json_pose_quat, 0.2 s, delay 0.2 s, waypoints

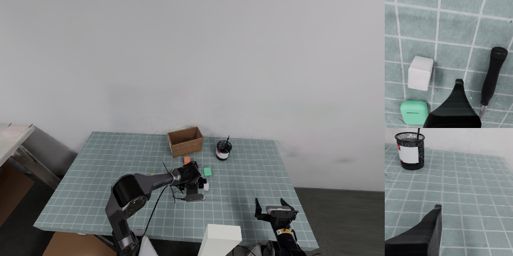R 178 -289 143, 95 0 -32, 4 -99 10, 100. L 254 57 66, 20 -1 -98, -15 99 -4, 65. Camera -129 48 896, 69 3 -72, 6 -100 3
{"right": {"position": [0.178, -0.289, 0.143], "rotation": [0.030, 0.811, 0.044, 0.582], "gripper": 0.100}, "left": {"position": [0.254, 0.057, 0.066], "rotation": [0.097, -0.077, 0.992, -0.012], "gripper": 0.065}}

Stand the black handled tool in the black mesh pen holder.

{"left": {"position": [0.250, 0.064, 0.067], "rotation": [0.097, -0.068, 0.993, 0.005], "gripper": 0.066}}
